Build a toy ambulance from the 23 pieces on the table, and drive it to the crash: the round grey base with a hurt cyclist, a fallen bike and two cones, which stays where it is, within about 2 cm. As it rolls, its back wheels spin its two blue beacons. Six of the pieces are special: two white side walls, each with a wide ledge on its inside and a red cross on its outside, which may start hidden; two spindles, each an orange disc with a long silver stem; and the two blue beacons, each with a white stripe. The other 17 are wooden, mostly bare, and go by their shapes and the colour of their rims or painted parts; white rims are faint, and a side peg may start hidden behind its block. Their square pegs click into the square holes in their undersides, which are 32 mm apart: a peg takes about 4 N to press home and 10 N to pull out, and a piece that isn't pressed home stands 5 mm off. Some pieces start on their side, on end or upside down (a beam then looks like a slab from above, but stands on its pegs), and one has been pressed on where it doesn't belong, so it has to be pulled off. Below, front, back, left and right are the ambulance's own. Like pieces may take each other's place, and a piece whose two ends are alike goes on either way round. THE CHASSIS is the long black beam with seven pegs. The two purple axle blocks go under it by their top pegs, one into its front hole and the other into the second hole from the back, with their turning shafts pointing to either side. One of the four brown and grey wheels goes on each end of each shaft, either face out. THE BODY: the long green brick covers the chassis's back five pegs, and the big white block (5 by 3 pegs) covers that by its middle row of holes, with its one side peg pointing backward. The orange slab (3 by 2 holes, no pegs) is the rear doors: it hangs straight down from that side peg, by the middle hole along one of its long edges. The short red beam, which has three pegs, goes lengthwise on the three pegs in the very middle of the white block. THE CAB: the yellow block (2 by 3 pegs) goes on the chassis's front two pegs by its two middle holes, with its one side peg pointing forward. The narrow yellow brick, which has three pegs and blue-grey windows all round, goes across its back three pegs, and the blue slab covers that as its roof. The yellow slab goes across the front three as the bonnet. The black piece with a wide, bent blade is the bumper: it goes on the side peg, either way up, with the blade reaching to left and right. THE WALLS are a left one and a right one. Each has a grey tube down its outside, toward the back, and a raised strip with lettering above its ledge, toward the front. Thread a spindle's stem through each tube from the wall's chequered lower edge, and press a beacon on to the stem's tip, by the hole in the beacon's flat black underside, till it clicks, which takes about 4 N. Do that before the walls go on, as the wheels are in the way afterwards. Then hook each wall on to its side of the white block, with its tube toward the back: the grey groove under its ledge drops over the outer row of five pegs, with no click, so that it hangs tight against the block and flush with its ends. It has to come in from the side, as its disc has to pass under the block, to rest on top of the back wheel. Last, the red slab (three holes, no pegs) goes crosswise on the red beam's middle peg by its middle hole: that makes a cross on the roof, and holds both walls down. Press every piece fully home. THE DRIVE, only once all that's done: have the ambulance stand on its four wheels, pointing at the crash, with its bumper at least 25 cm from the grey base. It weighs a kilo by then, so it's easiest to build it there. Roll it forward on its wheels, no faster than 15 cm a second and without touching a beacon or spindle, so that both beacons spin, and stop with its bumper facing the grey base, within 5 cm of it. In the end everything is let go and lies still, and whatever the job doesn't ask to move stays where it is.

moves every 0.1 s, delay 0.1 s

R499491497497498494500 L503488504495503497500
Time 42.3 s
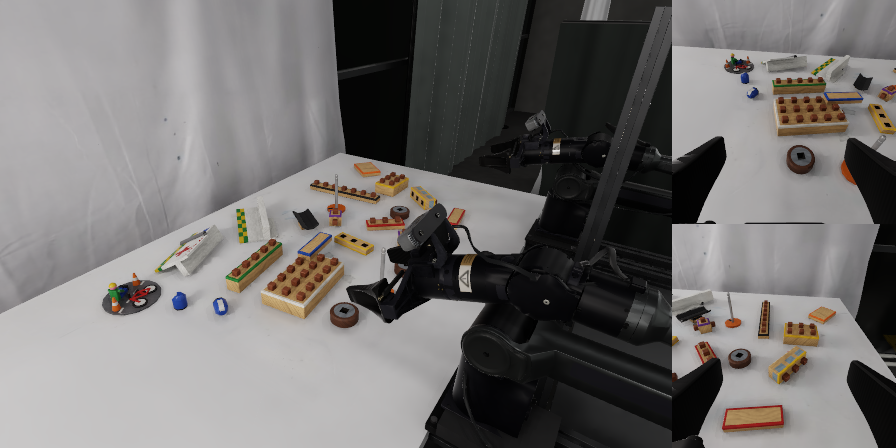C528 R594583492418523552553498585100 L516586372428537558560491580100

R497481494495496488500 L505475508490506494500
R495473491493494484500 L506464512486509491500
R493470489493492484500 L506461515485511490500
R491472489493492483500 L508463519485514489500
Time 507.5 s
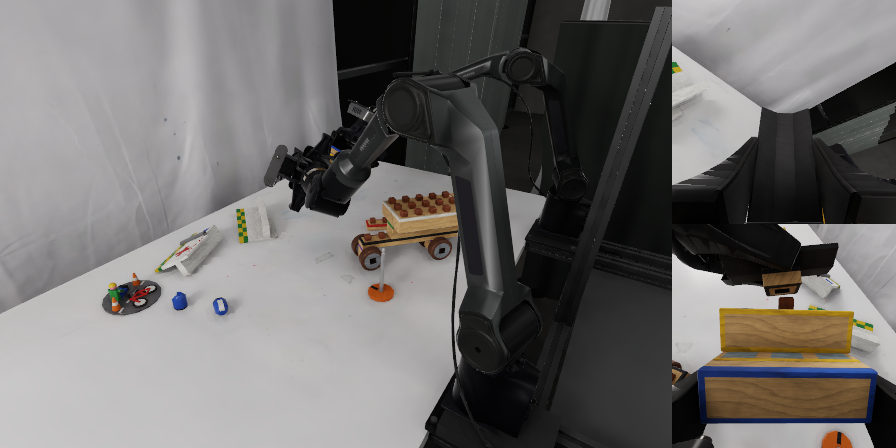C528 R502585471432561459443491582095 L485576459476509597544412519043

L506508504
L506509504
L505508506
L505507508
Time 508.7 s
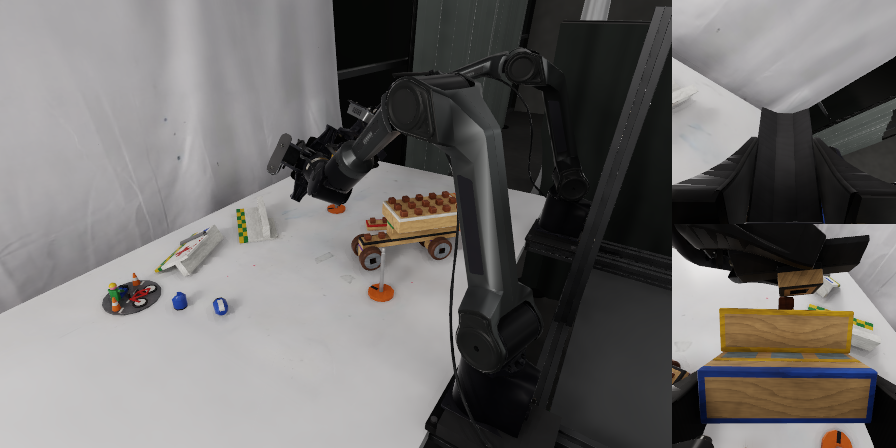C528 R502585471432561460443491582095 L486573464478512597549415521043

L504511499488506503490
L503512497492503501490
L502513496496501499490
L501513496497500499490
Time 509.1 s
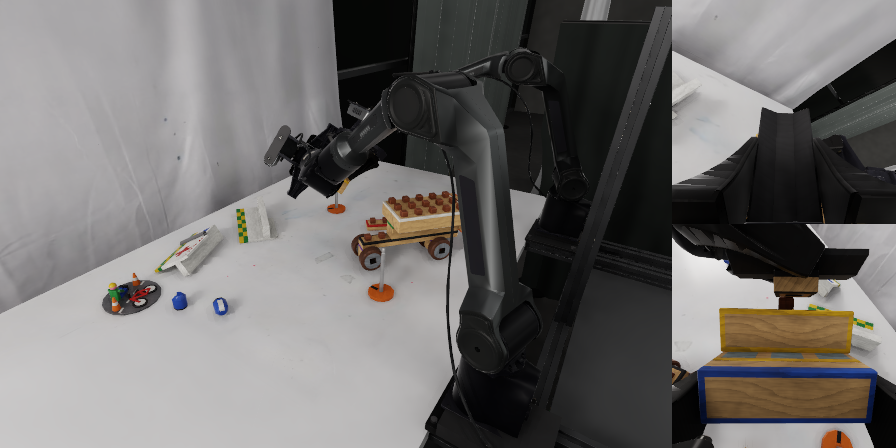C528 R502585471432561460443491582095 L487573464483519597553419525043

L501512496497499499490
L502511497
L502510498
L502510498
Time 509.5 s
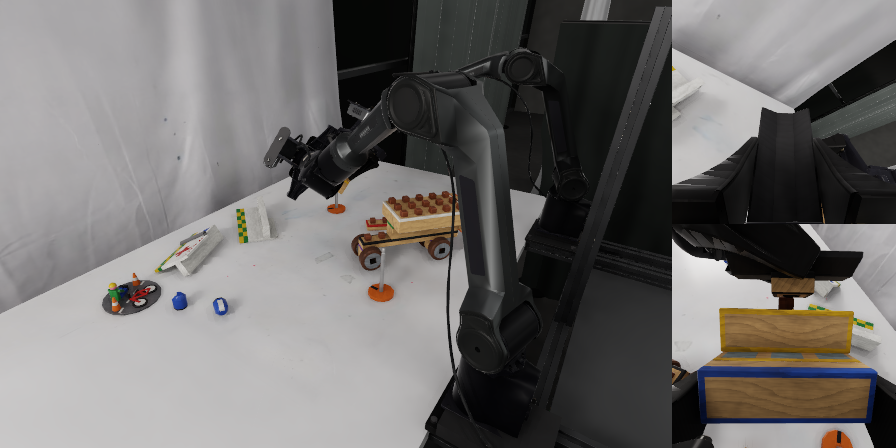C528 R502585471432561460443491582095 L486574463483519597552419525043

L502510498
L502509498
L502509499
L501507499
L500506500
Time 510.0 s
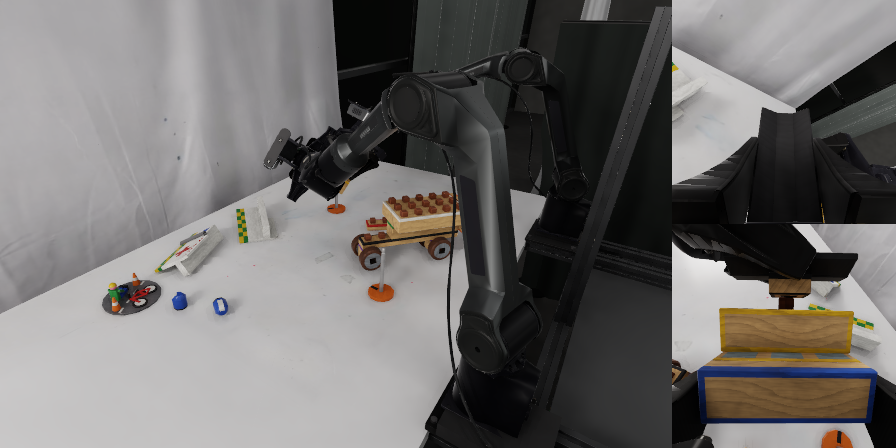C528 R502585471432561460443491582095 L486575462482520596552419526043

L501505500
L501504500
L501503501
L501503501
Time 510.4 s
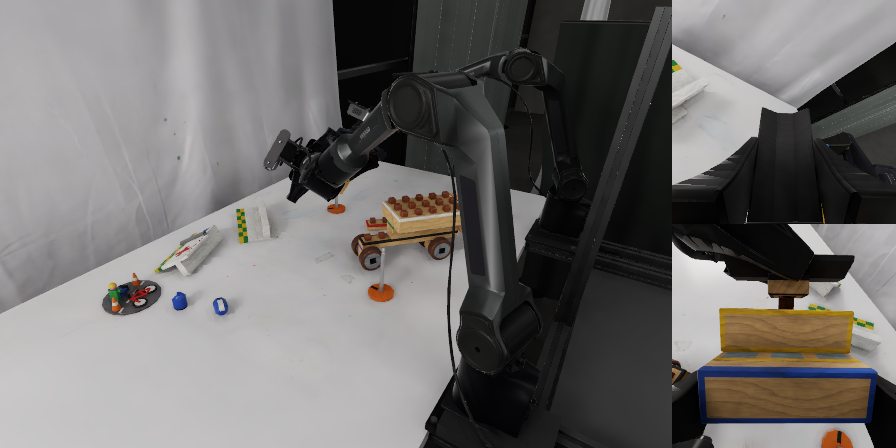C528 R502585471432561460443491582095 L486576462482521596552419527043

L501502501
L501502501
L501502501
L501502501
L501501501
L501501501
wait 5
L497500496504498498490
L493498491508495496490
L494498491508496496490
L492496490508495497490
L490493490509495498490
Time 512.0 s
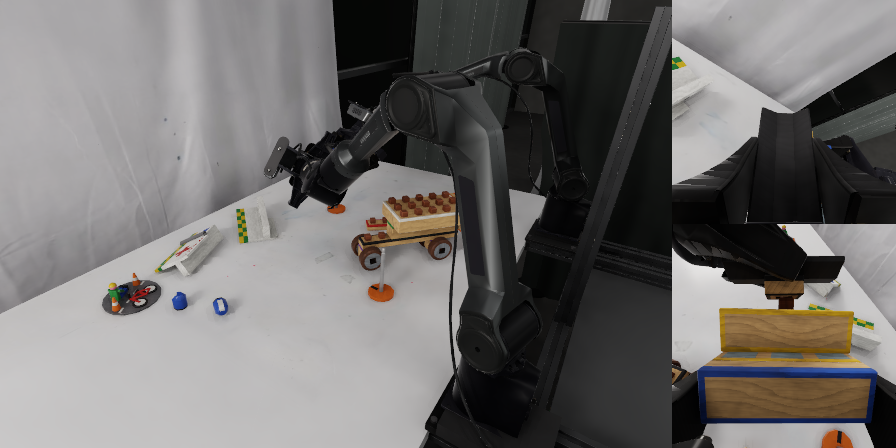C528 R502585471432561459443491582095 L486577461479517596547415525043

L488492489509495498490
L487490490509495499490
L489489492506496500490
L490489493505497501490
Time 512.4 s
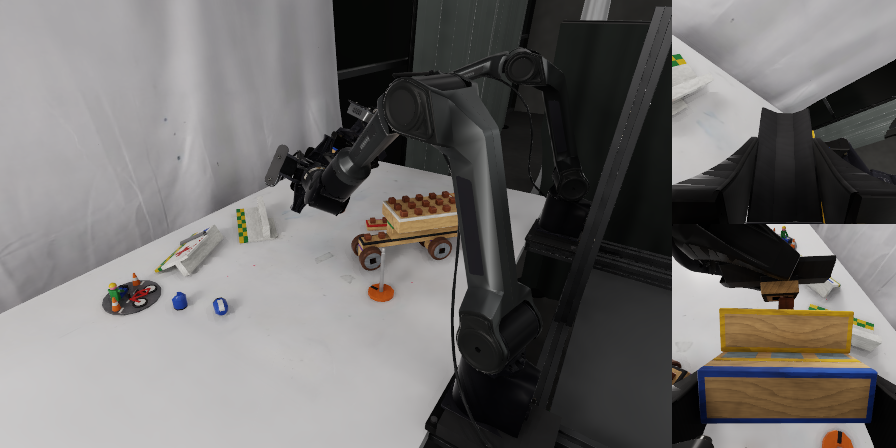C528 R502585471432561459443491582095 L486578459478513597543413522043

L490488494504497502490
L490488494504497502490
L493490496504498502490
L495491497504498502490
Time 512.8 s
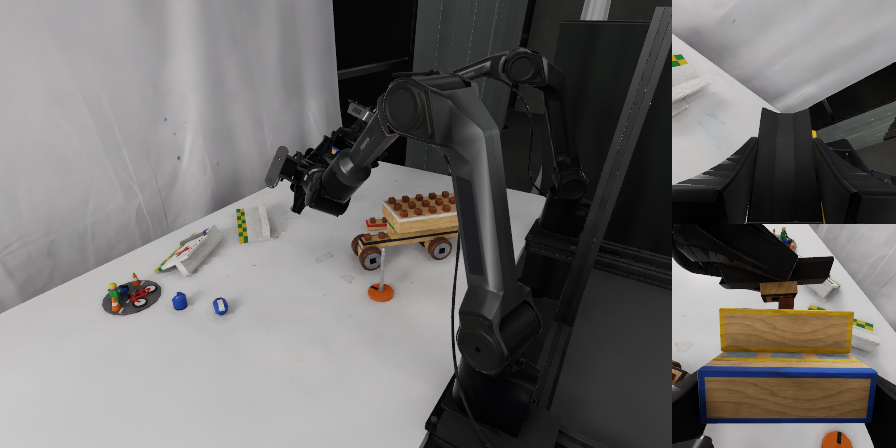C528 R502585471432561459443491582095 L485578459477513596543412522043

L498493499503498502490
L498494500503498501490
L497494499503499501490
L497493499503499501490
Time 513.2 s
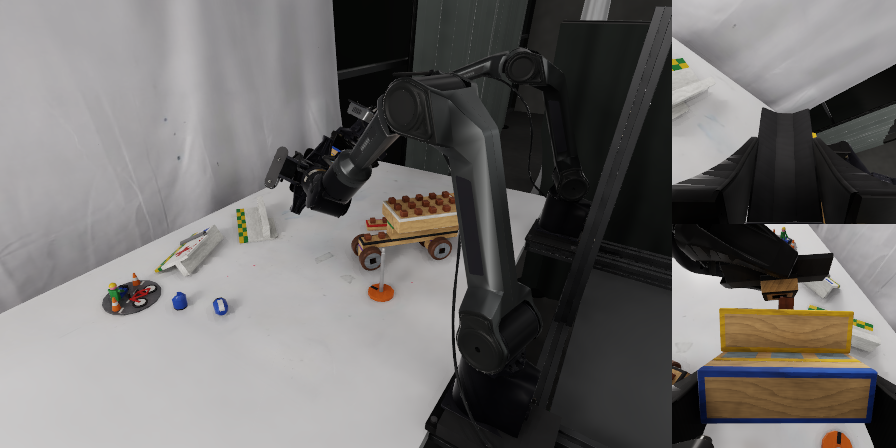C528 R502585471432561459443491582095 L485578459475512596542412522043

L497492499503499501490
L497492499503499502490
L497492499
L498493499
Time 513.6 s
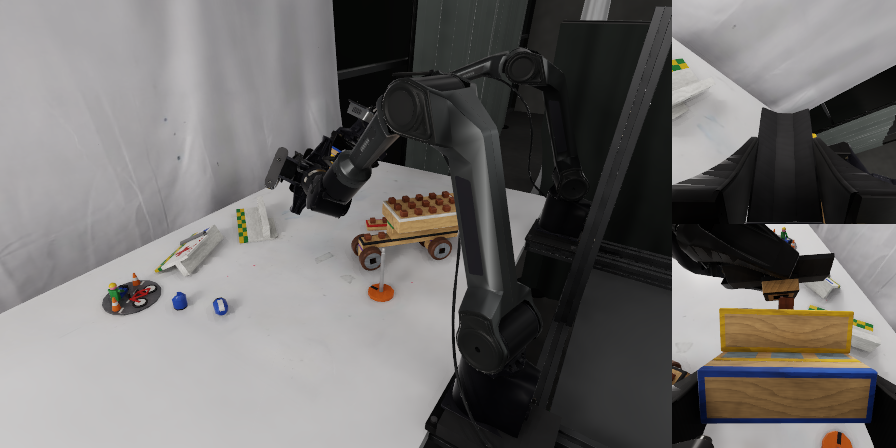C528 R502585471432561459443491582095 L485577459475510596543412521043

L498495499
L499497499
L499498499
L500498499
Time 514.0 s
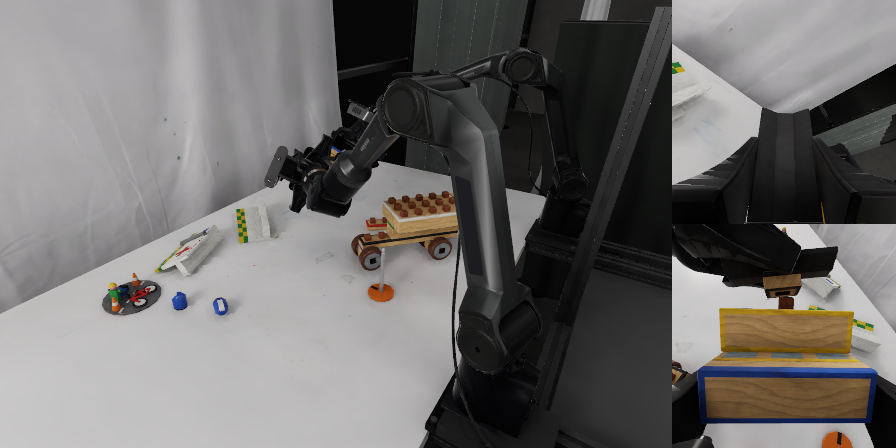C528 R502585471432561459443491582095 L485577459475509596544412520043

hold
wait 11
L501496500495499505490
L502493500491498511490
L501491500487497516490
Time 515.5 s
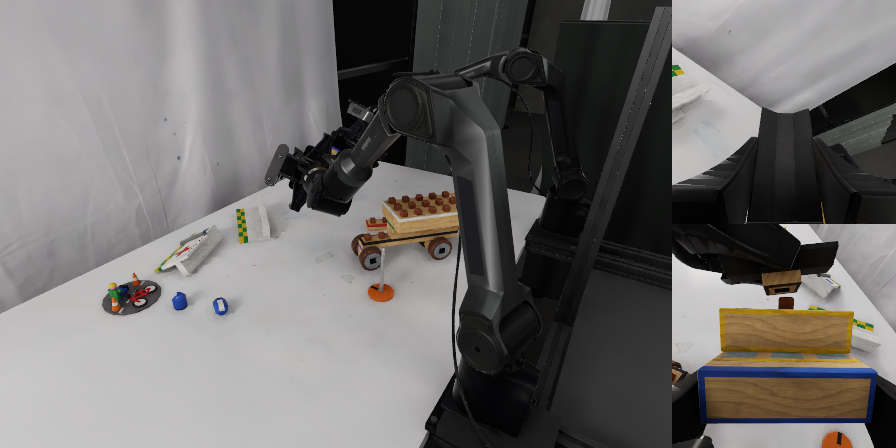C528 R502585471432561459443491582095 L485575459474510596546414521043

L503491501485497517490
L503496503489498512490
L502500504494498506490
L501502504497499502490
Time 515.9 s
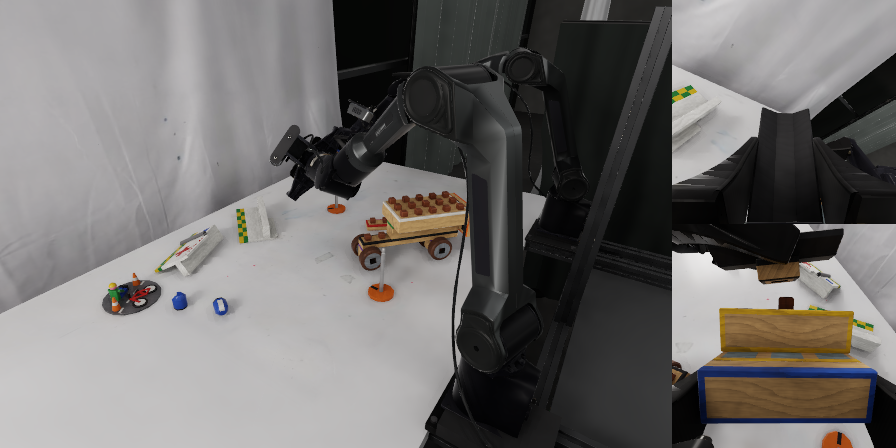C528 R502585471432561459443491582095 L486572459470517594559426532043

L500502503
L499502502
L499501502
L499501502
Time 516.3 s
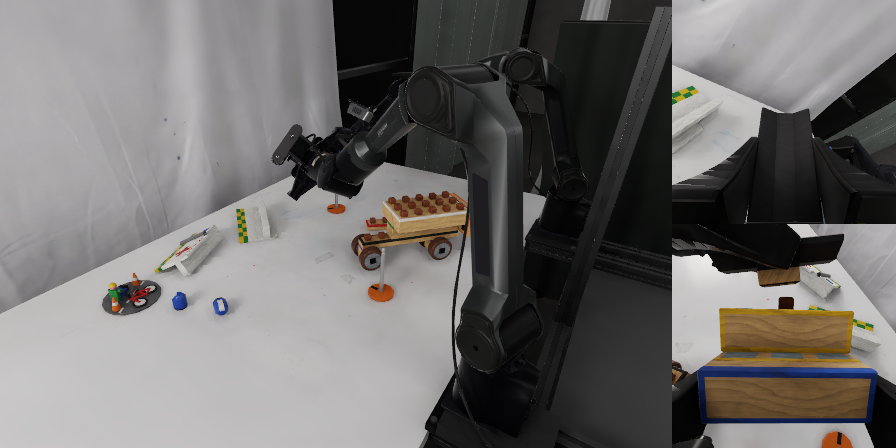C528 R502585471432561459443491582095 L486573459469518593559427534043

L499501502
hold
hold
L500502500
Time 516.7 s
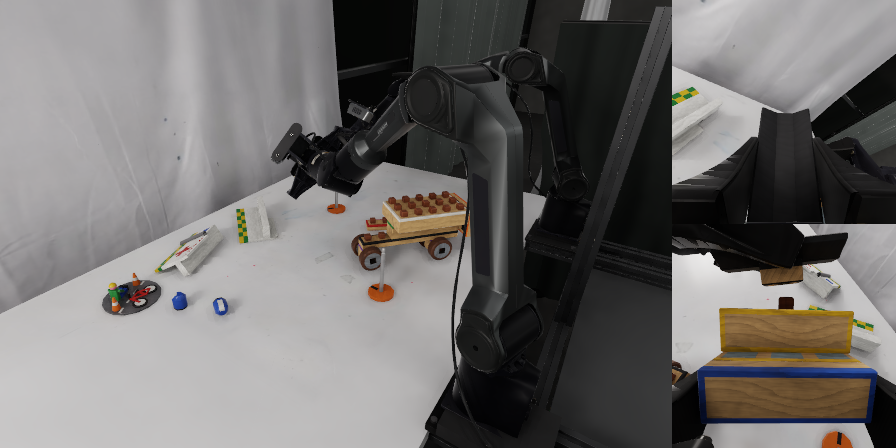C528 R502585471432561459443491582095 L486572459469518593559427534043

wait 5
L503504502
L506507504
L506508505
L506508504
L504507503
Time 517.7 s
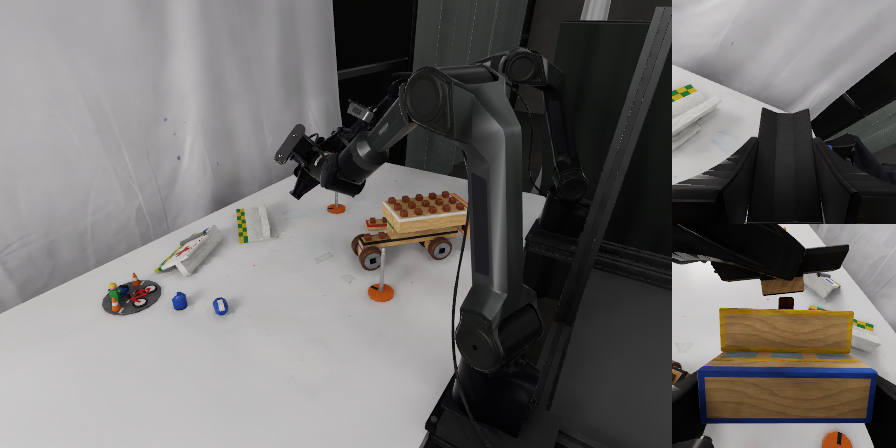C528 R502585471432561459443491582095 L488574461469519593560427534043

L504506502
L502508503
L500511505
L498512506
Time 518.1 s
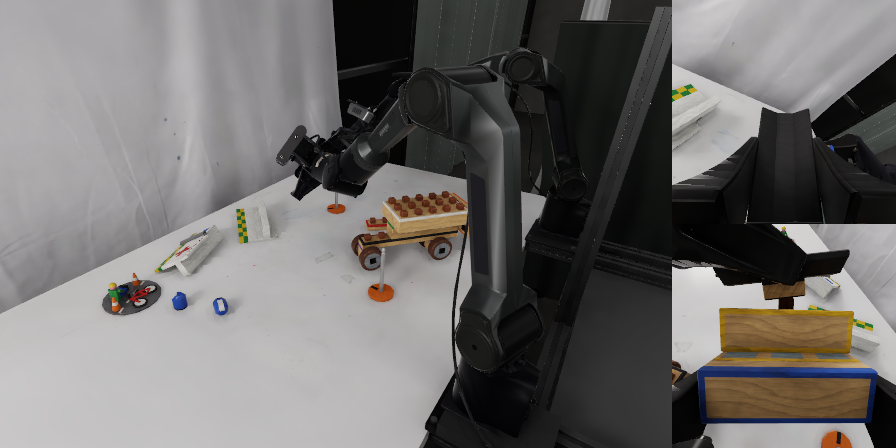C528 R502585471432561460443490582095 L487574461468518593559427534043

L496512506
R500498499 L496511505
R500498498 L497509503
R501498496 L498509501
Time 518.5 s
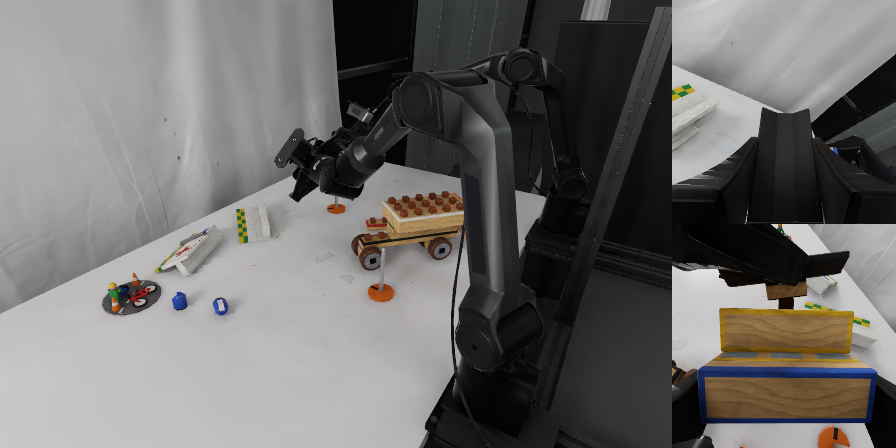C528 R502585473431561461444490583095 L486576463469517593559427534043

R501498495 L498508500499504495490
R501498495 L497509499499507491490
R501498495 L498508499499510487490
R501498495 L500507499499510486490
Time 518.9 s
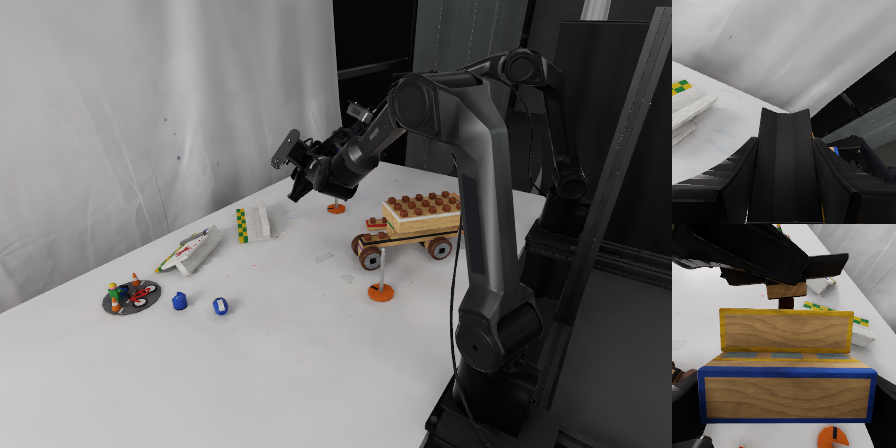C528 R502585473431561461445490583095 L486577464476520595557424531043

R501499497 L501503498500507490490
R501499498 L502502497500503494490
L503501497
L503499497
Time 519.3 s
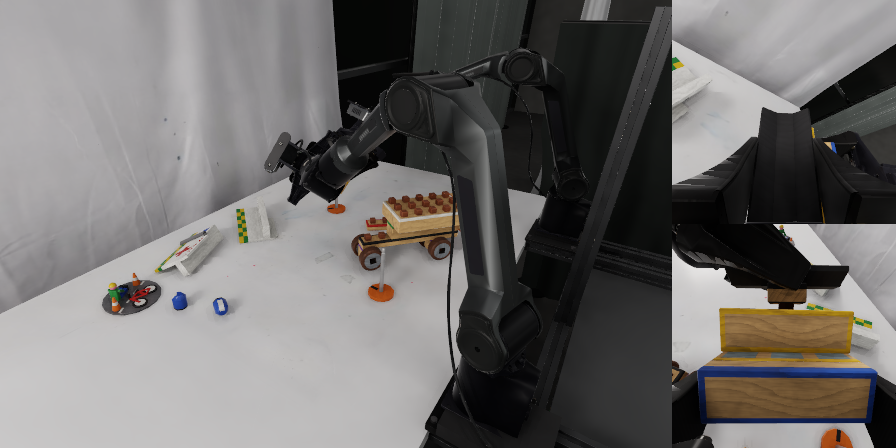C528 R502585472431561460444491582095 L486577463482522596552419528043

L503500498
L503500497
L502500497
L502500497
L502500498
L502500498
L502500498
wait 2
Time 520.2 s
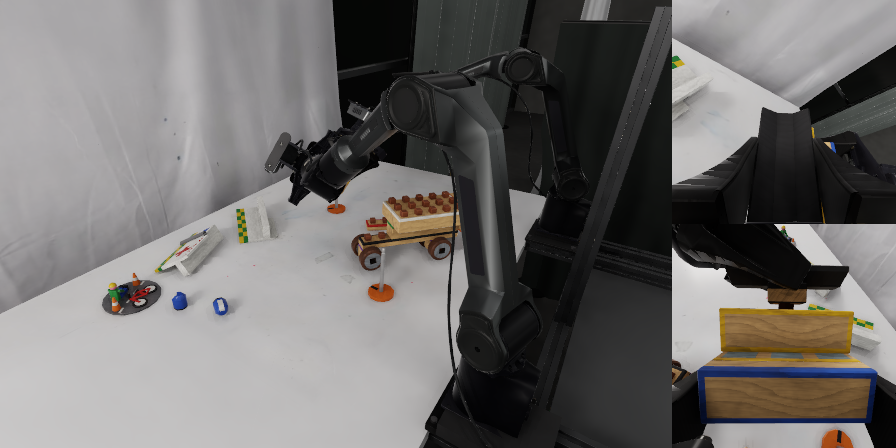C528 R502585471432561459443491582095 L487577462482522596551419528043

R500500502
R500500502
R500500502
R499501502
R499501502
R500501502
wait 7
R498495499499500501490 L506505502498502500490
R497490496499500502490 L512510505497504500490
R496486494498500503490 L515514505496504500490
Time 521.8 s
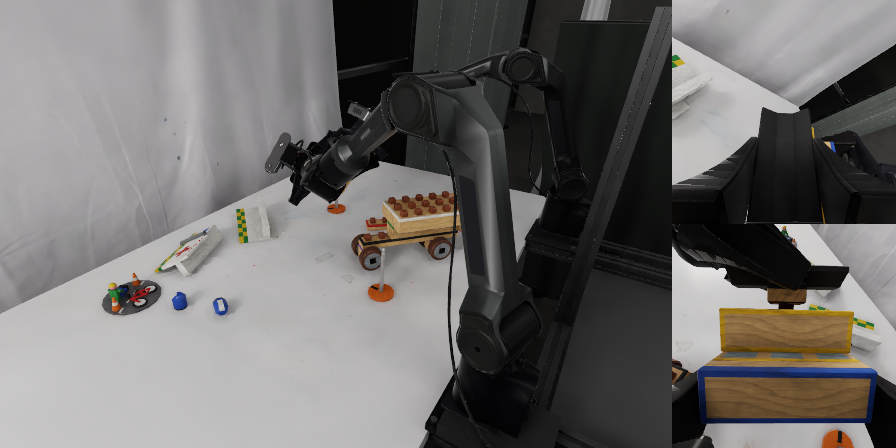C528 R502585471432561459443491582095 L487577462482522596551418528043

R494481493498500505490 L517517505496505500490
R493477491497500506490 L520520506495506500490
R492473490497500507490 L523523506494506500490
R493474491497500506490 L521522506494506500490
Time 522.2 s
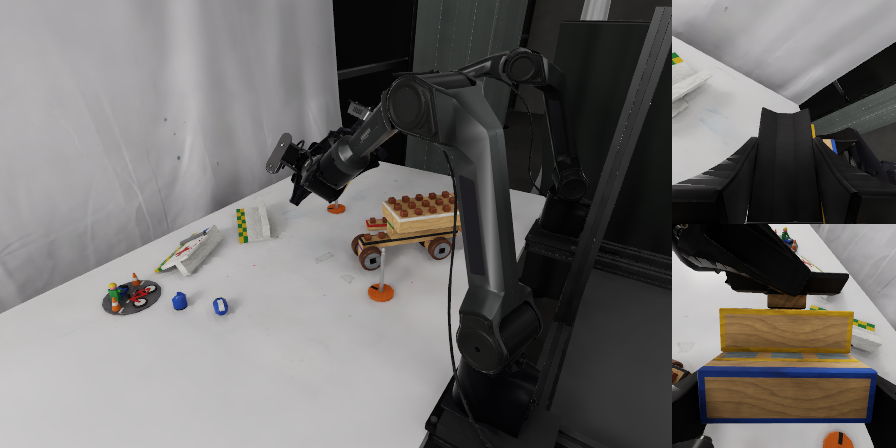C528 R502585471432560459443491582095 L487577462483522596551419528043

R493475491497500506490 L520522506495505500490
R493475492497500506490 L520522506495505500490
R493475492498500506490 L520522506494506500490
R493475492498500506490 L520521506494506500490
R493475492497500506490 L520522506495505499490
R495482496499500504490 L515517505496504500490
R496487498499501503490 L512513504496503500490
R497490500 L509511503497502500490
R497492501500501502490 L507509503
R498493501 L506509503498502500490
R499496502 L505507502
R499498503500501501490 L503505502499501500490
R500500505501501500490 L501503502499500500490
R501503506 L500501502500499500490
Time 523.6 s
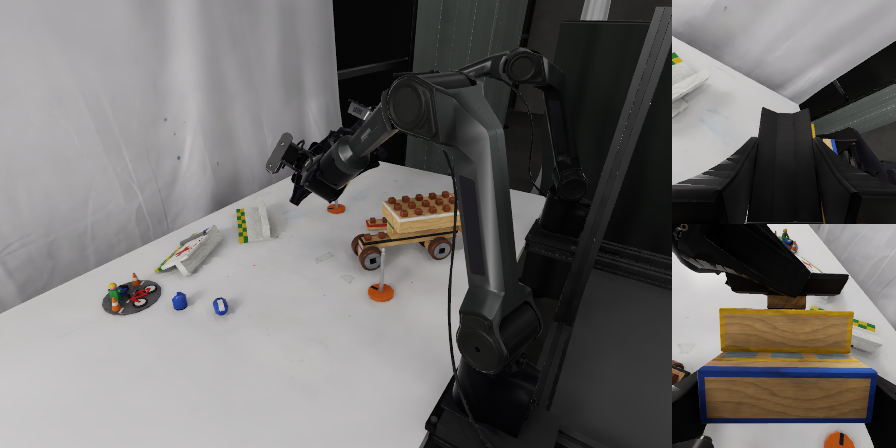C528 R502584470432560459443491582095 L488577462483522596551419528043

R500502506 L500502502
R500502505 L500502502
R500502504 L501502502
R500502504 L501502502
R501502504 L500502502
R500502504 L501502502
R500502503 L501502501
R501502503 L500502501
R501502503 L500503501
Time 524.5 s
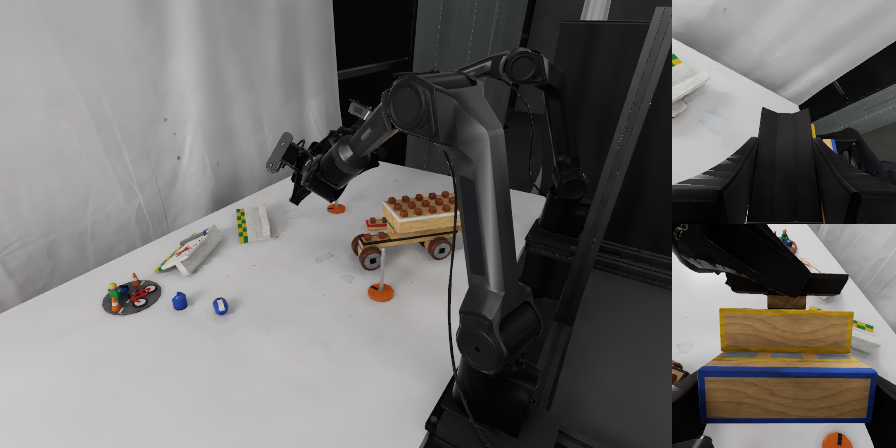C528 R502584471431560459443491582095 L487577463483522596552419528043

R501502502 L501503501
R500502502 L500502500
R500502502
R500502501
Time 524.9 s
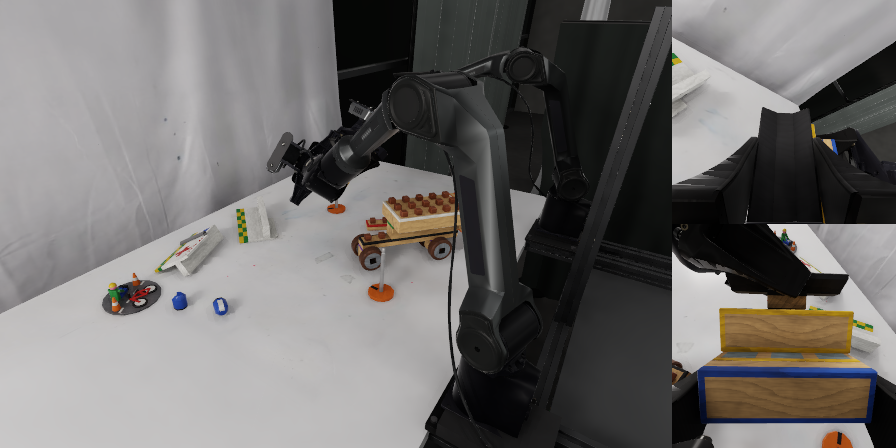C528 R502584471431560459443491582095 L488577463483522596552419528043

R500501502
R500501502
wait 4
L500501500500500500520
L500501500500500500520
L500501500500500500517
L499498499
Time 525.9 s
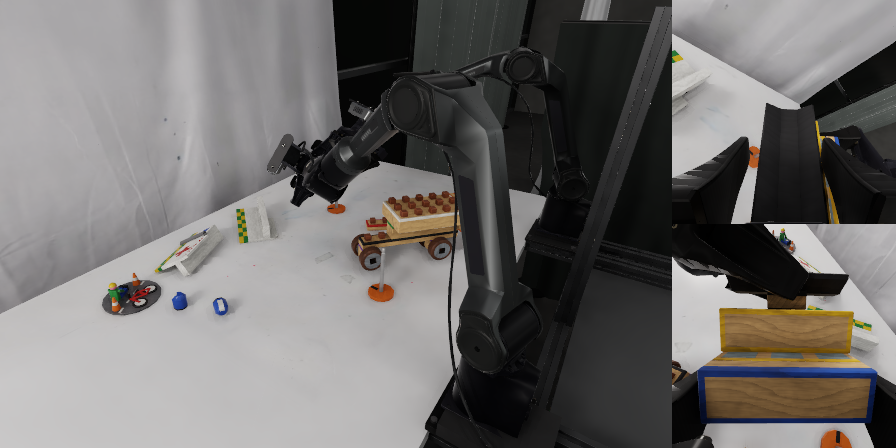C528 R502584472431560460444490582095 L488579463483523596551419529061

R500501497 L499496499
R500501497 L499496499
R500501497 L499496499
R500501497 L499496500
R500501497 L500496500
R500501497 L500496500
R500501497 L500496500
L496490489
L491483477
R506493506499504496490 L495477471501501503500
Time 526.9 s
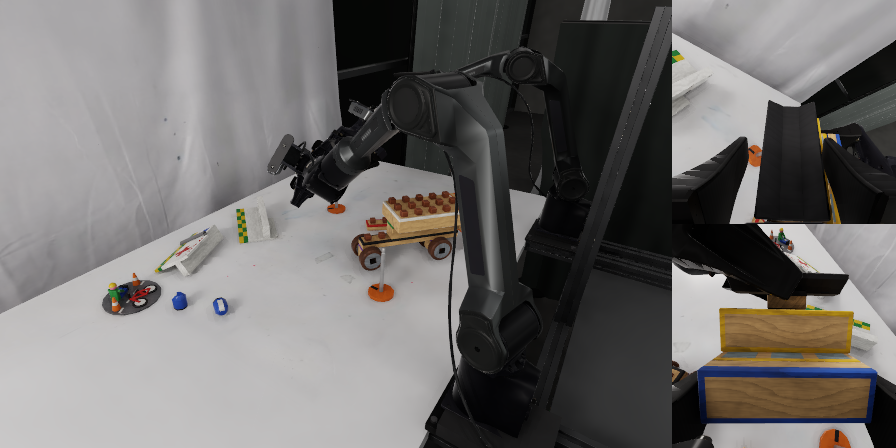C528 R502584472431560460444490582095 L487577460483523596553420529062

R511485513498508493490 L501474471501502506500
R516485520497512489490 L519479485501505512500
R519488526497514488490 L532484499500507516500
R516494523498512490490 L528491504500505514500
